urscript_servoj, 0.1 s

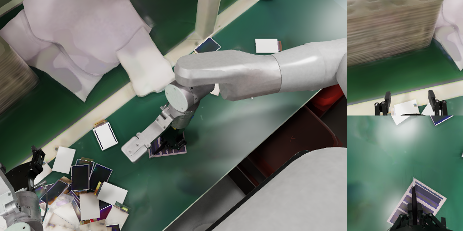R joints 39 38 -66 -109 -11 56 66, 304 -62 14, -2 29 -96, 100 4 0, 9. L joints 6 23 2 -125 -33 61 12, 463 226 120, 80 -13 -59, -17 -99 -1, 70. Camera 138 54 844, 24 -20 -95, -65 -76 0
servoj([0.6824, 0.6554, -1.1507, -1.9040, -0.1843, 0.9785, 1.1495]) # right
rq_move(222) # right
servoj([0.1075, 0.4025, 0.0361, -2.1838, -0.5695, 1.0678, 0.2103]) # left
rq_move(0) # left

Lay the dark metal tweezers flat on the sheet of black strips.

servoj([0.6884, 0.6573, -1.1568, -1.8988, -0.1813, 0.9776, 1.1423]) # right
rq_move(248) # right
